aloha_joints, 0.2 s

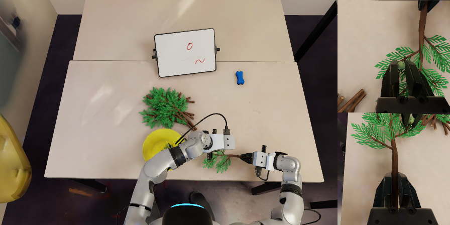R joints -32 -66 31 42 40 -34 80, 283 -229 71, 26 79 -56, 96 -13 25, 9. L joints -91 4 -62 37 -36 51 -42, 318 -133 91, 15 -51 -85, -99 -3 -15, 11. Camera 59 41 1008, 40 3 -92, 3 -100 -1
[-1.589, 0.071, -1.088, 0.645, -0.621, 0.890, -0.734, 0.13, -0.550, -1.158, 0.543, 0.731, 0.698, -0.602, 1.389, 0.10]

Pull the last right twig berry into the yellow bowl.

[-1.626, 0.135, -1.044, 0.517, -0.663, 1.009, -0.724, 0.12, -0.550, -1.158, 0.543, 0.731, 0.698, -0.602, 1.389, 0.00]
